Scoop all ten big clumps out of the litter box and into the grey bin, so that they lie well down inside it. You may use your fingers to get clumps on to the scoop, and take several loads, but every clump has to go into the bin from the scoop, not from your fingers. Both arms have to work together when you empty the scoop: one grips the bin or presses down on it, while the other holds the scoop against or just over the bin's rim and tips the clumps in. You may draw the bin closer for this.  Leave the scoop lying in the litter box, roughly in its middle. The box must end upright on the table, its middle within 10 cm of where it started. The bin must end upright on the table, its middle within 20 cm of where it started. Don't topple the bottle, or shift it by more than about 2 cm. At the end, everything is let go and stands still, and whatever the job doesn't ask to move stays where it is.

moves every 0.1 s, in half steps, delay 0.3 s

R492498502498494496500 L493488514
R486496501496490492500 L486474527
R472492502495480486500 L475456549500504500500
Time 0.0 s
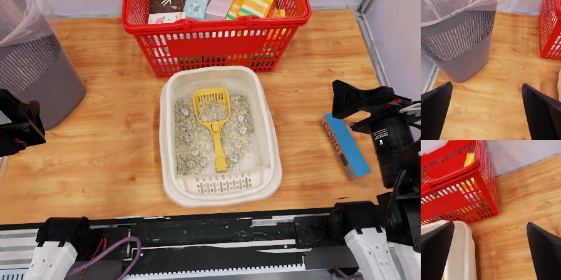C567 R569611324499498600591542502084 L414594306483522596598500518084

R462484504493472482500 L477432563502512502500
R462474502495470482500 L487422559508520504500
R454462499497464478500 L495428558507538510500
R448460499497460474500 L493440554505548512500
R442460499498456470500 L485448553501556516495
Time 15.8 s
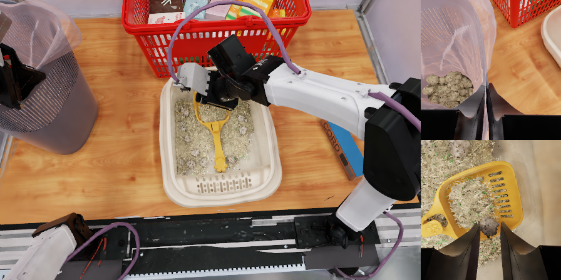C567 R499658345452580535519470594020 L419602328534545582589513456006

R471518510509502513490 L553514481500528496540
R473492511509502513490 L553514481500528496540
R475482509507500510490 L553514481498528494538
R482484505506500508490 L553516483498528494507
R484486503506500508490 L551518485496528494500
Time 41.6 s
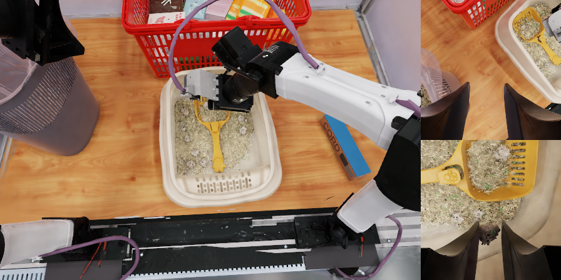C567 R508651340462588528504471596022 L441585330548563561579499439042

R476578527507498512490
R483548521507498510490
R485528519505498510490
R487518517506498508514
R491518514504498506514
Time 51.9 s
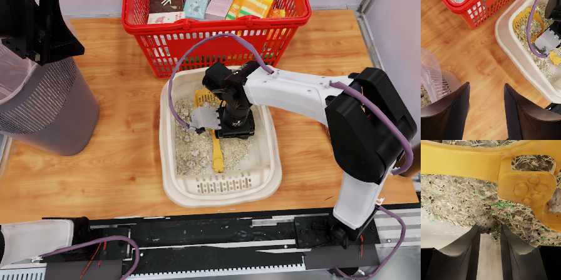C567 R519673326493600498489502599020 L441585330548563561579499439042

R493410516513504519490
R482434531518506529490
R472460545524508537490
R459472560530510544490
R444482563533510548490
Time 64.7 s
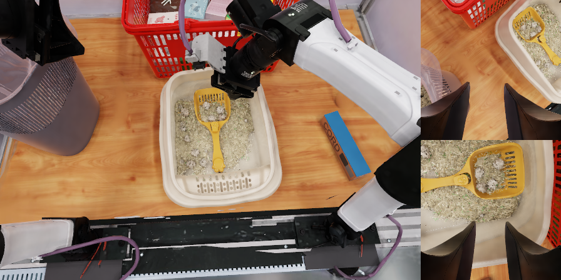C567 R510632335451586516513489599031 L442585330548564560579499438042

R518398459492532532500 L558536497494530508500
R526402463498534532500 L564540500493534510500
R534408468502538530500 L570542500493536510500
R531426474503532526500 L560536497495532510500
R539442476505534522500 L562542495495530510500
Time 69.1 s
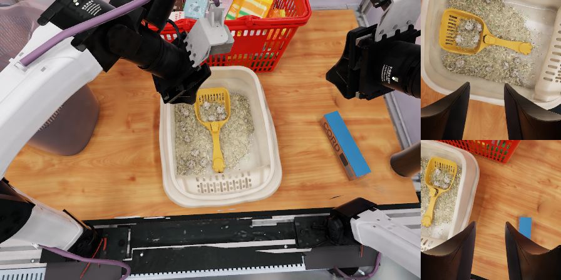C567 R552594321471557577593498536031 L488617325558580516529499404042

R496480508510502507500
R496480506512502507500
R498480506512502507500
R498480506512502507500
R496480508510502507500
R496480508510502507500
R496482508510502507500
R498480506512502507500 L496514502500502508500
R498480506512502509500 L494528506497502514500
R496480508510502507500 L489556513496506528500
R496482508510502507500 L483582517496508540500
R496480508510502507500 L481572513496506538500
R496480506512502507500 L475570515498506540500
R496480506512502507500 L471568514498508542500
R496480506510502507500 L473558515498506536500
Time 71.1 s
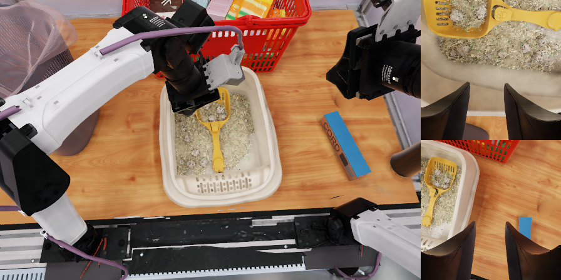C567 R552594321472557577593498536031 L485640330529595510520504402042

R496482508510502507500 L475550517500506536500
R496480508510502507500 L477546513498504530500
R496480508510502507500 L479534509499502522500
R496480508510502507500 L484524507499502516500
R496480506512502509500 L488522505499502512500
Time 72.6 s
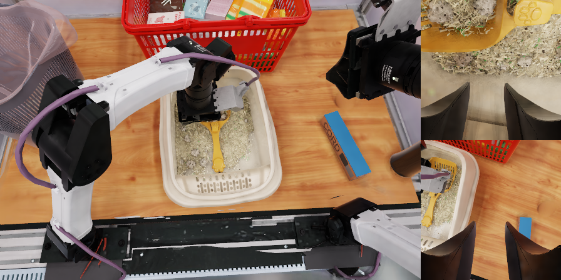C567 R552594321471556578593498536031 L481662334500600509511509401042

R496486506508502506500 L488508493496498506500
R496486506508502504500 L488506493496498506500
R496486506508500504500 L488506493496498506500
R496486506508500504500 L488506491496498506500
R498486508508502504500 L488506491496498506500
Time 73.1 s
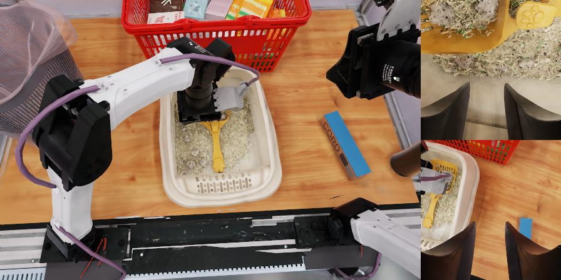C567 R552593321471556578594499535031 L481662335500600510511509401042

R496486506508500504500 L488506491496498506500
R496486506508500504500 L488506491496498506500
R496486506508500504500 L488506493496498506500
R496486506508500504500 L488504493496498506500
R496486506508500504500 L488504493496498506500
R496488506508500504500 L488504493496498506500
R496490504506500504500 L488504493496498506500
R498496502 L488504493496498506500
L490504491496498506500
L490504493496500506500
L494500496
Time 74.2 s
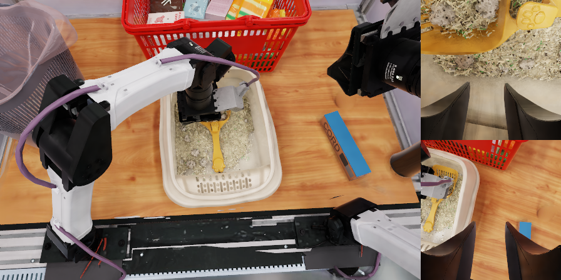C567 R552591322471552580594499535031 L481662335500600510511510401042

L496498496
L498496498
L500496498
L500496498
L500496500
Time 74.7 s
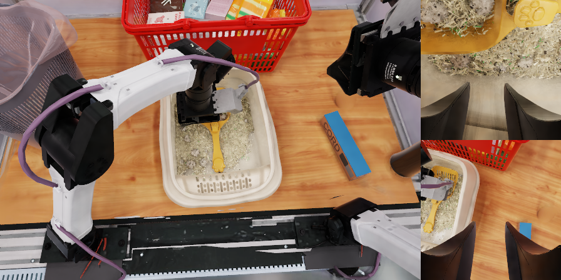C567 R552591322471552580594499535031 L480663334497600508511508401042

L498508498
L498518496
L496542494
L498556496
L502548500
L508544506
L511536511504498494500
L511532511504498494500
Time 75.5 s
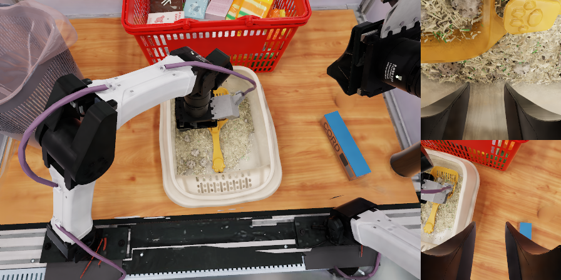C567 R552591322471552580594499535031 L478669332495600505510506401042

L510532509504500496500
L508528506
L506524504
L506524504
L506524504
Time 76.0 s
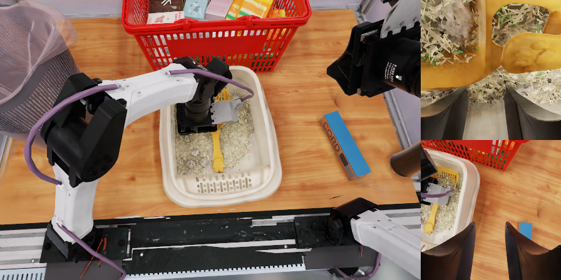C567 R552592322471552580594500535031 L478675332495600506510507401042

L506510504
L506496504
L506496504502498496460
L506498504502498496460
L506498506502498496472
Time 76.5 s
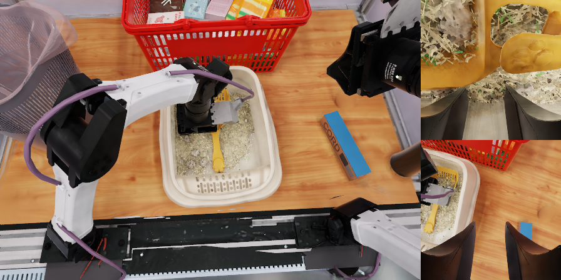C567 R552592322471552580594500535031 L478675332495600507510507401042

L506498506502498496482
L506498504502498496482
L506498506502498496482
L506498504
L506498504
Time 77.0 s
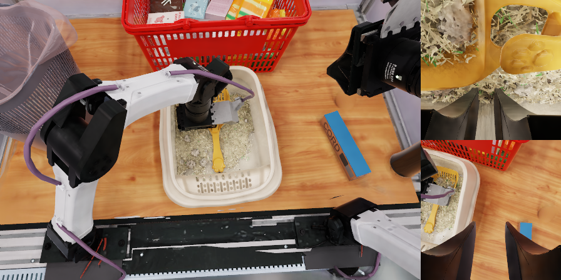C567 R552592322471552580594500535031 L478675332496600507510507401018

L506498504
L506498504
L506498504
L506498504
L504498504
L504498502
L502498502
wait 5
L502496500
L502498500
L504498500
L504498500
L504498500
hold
L502496500
hold
hold
hold
hold
L502480500
L504464500
L502426500
L502390500
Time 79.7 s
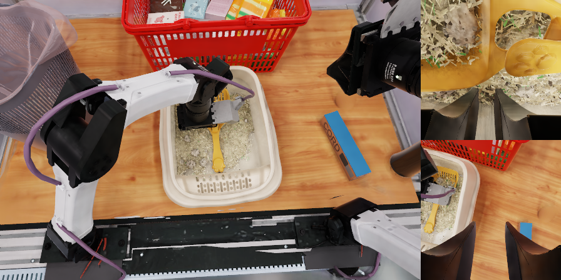C567 R552592322471552580594500535031 L479675332496600508511508401018

L504372504502502494490
L502370500505504490490
L506402500509506480490
L514434501514508473490
L522462509518510463490
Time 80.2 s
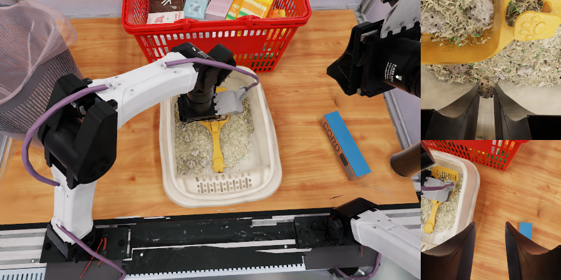C567 R552592322471552580594500535031 L482662334500600509511509401018

L531480520524512457490
L554492543527514453490
L577494560531514452490
L584514567528512457490
L577536560524510467490
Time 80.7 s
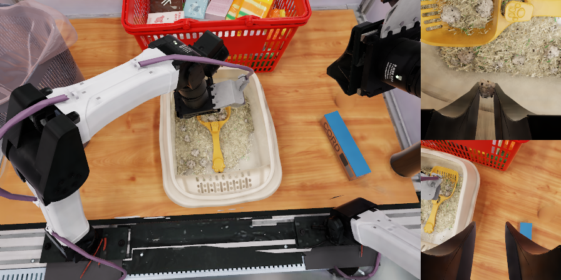C567 R552592322471552580594500535031 L484656333518597516511514402018

L552532543517508479490
L534542532511506489490
L519546519508506494490
L513536515506506496490
L509526511504506498490
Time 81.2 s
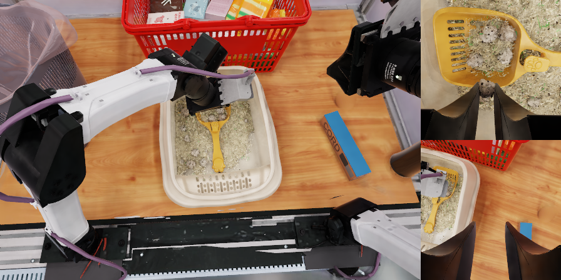C567 R552592322471552580594500535031 L495661341536590525512522403018

L509514511504506498514
L507508510504504498514
L506508508504504498513
L506510506504504500500
L504510506
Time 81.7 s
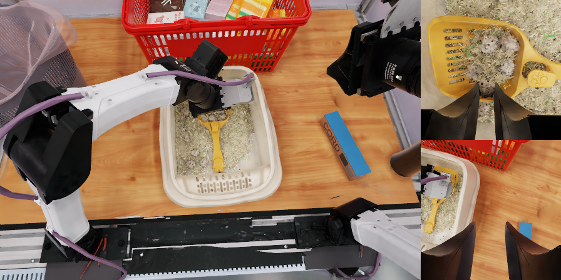C567 R552592322471552580594500535031 L496664341537589526512523403024

L504510504
L502510506
L502494506
L502476506
L494454498498504504500
L486430491496504508500
L471436474487502517500
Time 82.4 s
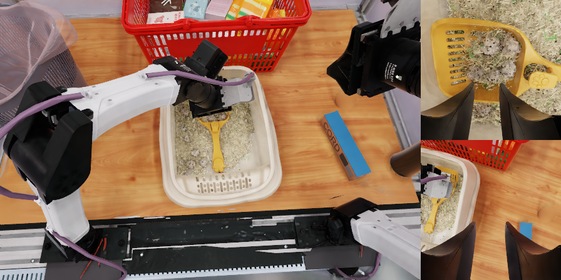C567 R552592322471552580594500535031 L496664342538589526512523403031

L454454453481502525500
L444478431474500533508
L438492418470498538508
L453490441478498531506
L465488444480498527500
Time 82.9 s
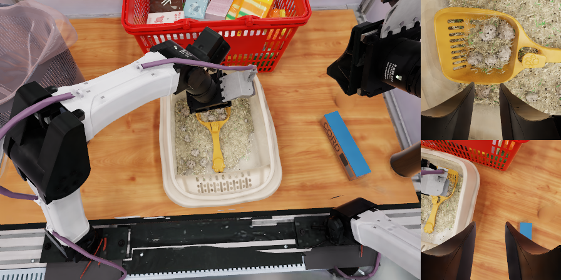C567 R552592322471552580594500535031 L493657339531593519511517402032

L469496450483498525500
L469504450482498527500
L474514463487498523500
L481522475491500518500
L485524485493500514500
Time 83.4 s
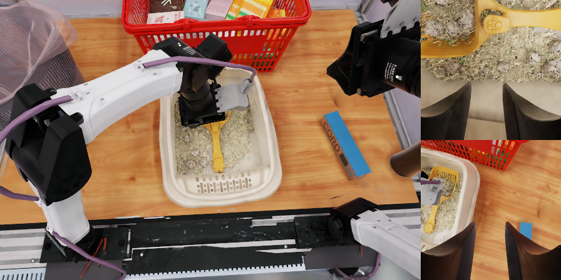C567 R552592322471552580594500535031 L486656326516599505511503401038

L485526489495500512500
L485528487495500512500
L485532489495500512500
L488532493497502510500
L492534496500502508500
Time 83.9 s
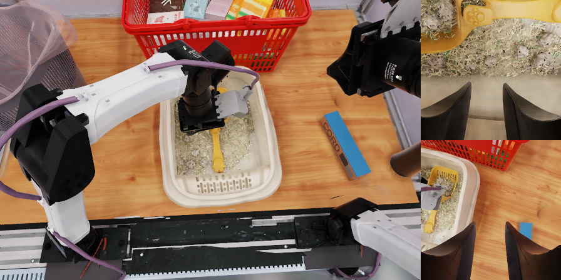C567 R552592322471552580594500535031 L485658324512599501512500401038

L494530498500502508500
L494524500500502508500
L496518502502502506500
L496514500502502506500
L496512500502502506500
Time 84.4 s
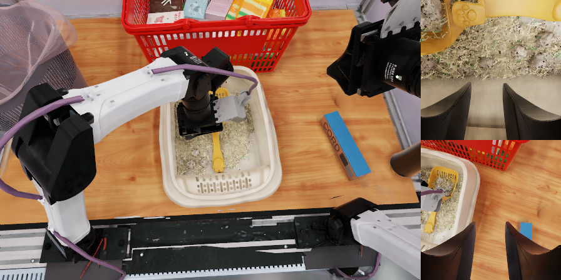C567 R552592322471552580594500535031 L484661322510600499512498401038

L494512498500504506500
L494512498500504508500
L492512498500504508500
L492512498500504508500
L492512498500504508500
L494512498500504506500
L494512498500504506500
L494510498500502506500
L494510498500502506500
L494510498500502506500
L494510498500502506500
L494510498500502506500
L494508498
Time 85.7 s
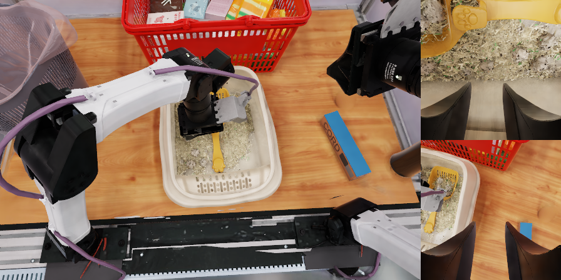C567 R552592322471552580594500535031 L484662323509600500512499401038

L494506498
L496502498
hold
hold
hold
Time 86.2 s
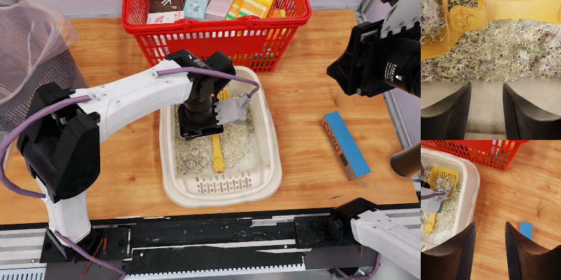C567 R552592322471552580594500535031 L483663323507600500512499401038

L498512500
L498524500
L500546500
L502560502
L506550506
L509544511504502494500
L513534515504502494500
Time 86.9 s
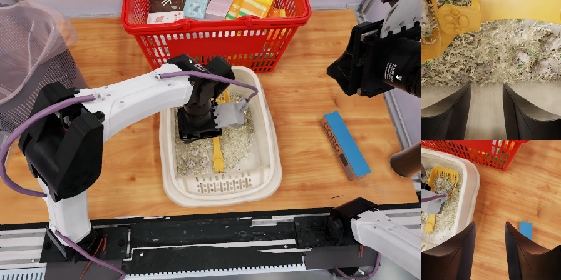C567 R552592322471552580594500535031 L482667321505600499512498401038

L513532513504502494500
L509530511504502494500
L506528508
L506528508
L508528508
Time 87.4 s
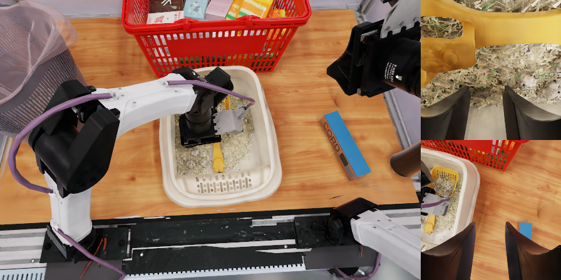C567 R552592322471552580594500535031 L482675321505600498512498401038

L508526506
L508514506
L508500506
L508500506500500494461
L508500506500500494461
L506500504498500496475
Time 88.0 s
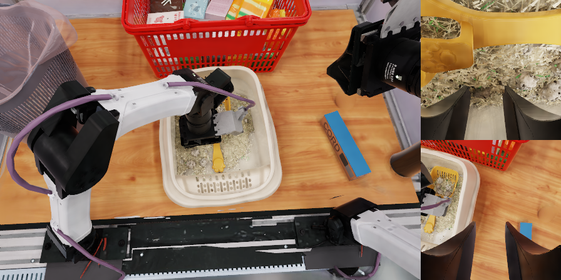C567 R552592322471552580594500535031 L482675321505600500511499401038

L506500504498500496484
L506500504498500496484
L506500504498500496484
L506500504
L506500504
L506500504
L508500502
L508500502
L508500502
L508500502
L508500502
L508500502
L508500502
L508500500
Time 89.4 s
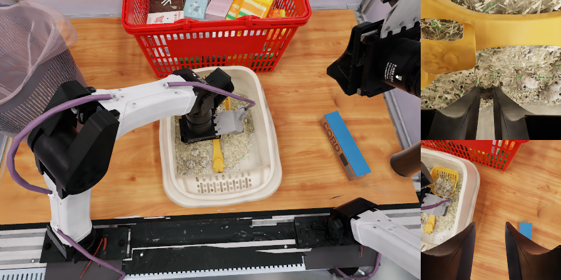C567 R552592322471552580594500535031 L482675322505600500511500401017

L508500502
L506500502
L506500502
L506500502
L506500502
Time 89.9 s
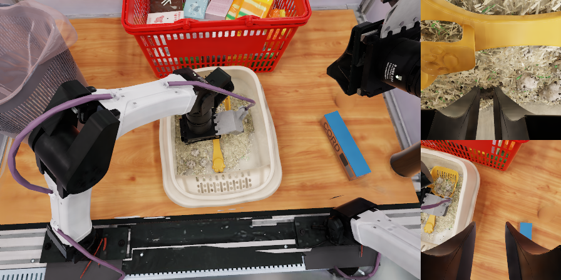C567 R552592322471552580594500535031 L483675322505600499511499401017

L506484502
L504468502
L504434502
L496400502
L492386508506502500490
L489382511508504498490
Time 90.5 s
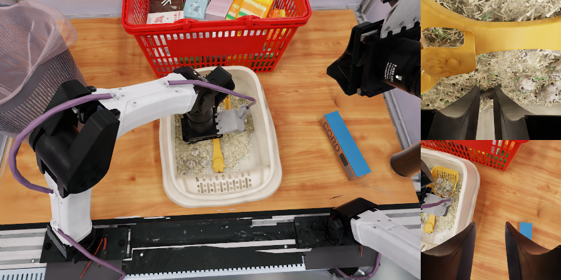C567 R552592322471552580594500535031 L485673322508600498510497401017

L494406532515510489490
L503426554521514481490
L518446571527518473490
L538456580534520466490
L566458580540522460490
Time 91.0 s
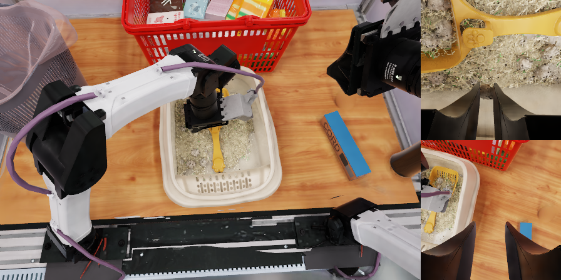C567 R552592322471552580594500535031 L488661326513599500507499400017

L582460575542524458490
L573484558536520464490
L558510543530516472490
L535528526521508483490
L519532517517504489490
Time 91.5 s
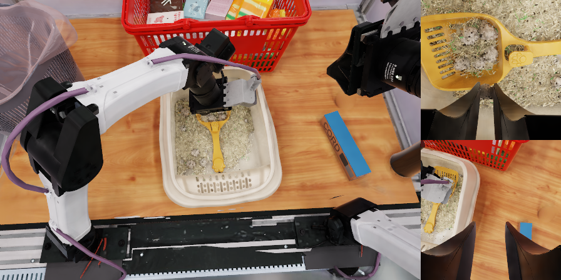C567 R552592322471552580594500535031 L496660338532594511496513401017

L511518515512500493490
L505508510510500497490
L504498508508498498514
L502496504506498500514
L498496502506498500513
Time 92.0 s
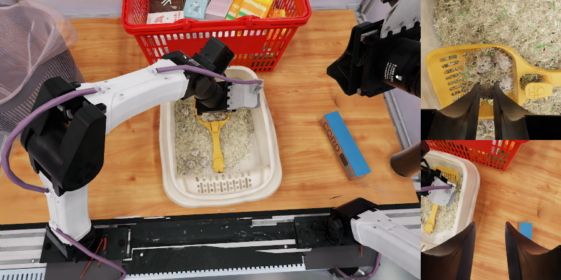C567 R552592322471552580594500535031 L501665342542589516493521403017

L496498502
L496496502
L494498502
L494498500
L492480500
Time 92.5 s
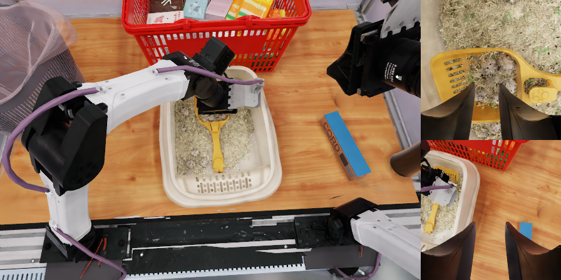C567 R552592322471552580594500535031 L502665343543589518493523403029

L494464498
L482442499502496508500
L474422499501496514500
L454428503503492526507
L428454498502490538507
L404484491499488552508
